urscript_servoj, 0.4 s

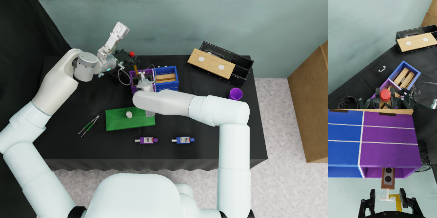R joints 103 4 -118 -75 -37 -8 48, 596 61 204, 70 15 -70, -20 98 0, 47. L joints -91 41 78 -84 -90 51 4, 610 89 350, 60 -48 -64, -63 -78 0, 19. Camera 46 -43 1177, 37 0 -93, 0 -100 -1
servoj([1.7935, 0.0763, -2.0653, -1.3136, -0.6530, -0.1469, 0.8370]) # right
rq_move(82) # right
servoj([-1.5819, 0.7205, 1.3545, -1.4616, -1.5740, 0.8866, 0.0693]) # left
rq_move(187) # left

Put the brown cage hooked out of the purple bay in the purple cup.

servoj([1.7041, 0.0347, -2.0344, -1.1790, -0.7202, -0.1961, 0.8110]) # right
rq_move(81) # right
servoj([-1.5821, 0.7205, 1.3546, -1.4609, -1.5741, 0.8866, 0.0717]) # left
rq_move(255) # left
